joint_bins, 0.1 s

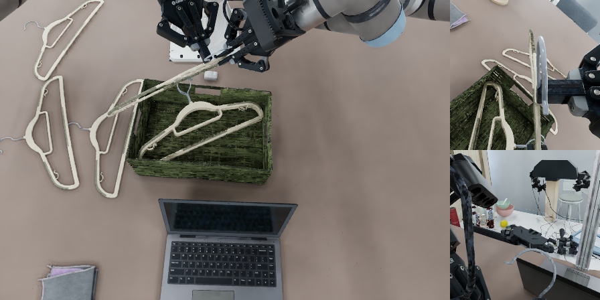R joints 19 -55 121 -68 58 -321, 462 -7 400, 77 43 -47, 48 -88 -1, 3. L joints -46 -128 -104 -126 -139 -37, 428 30 354, -7 -68 -73, -77 -42 47, 9. Camera 855 -11 824, -42 7 -91, 5 100 5

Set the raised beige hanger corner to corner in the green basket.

128 128 128 128 128 128 1 128 128 128 128 128 128 0
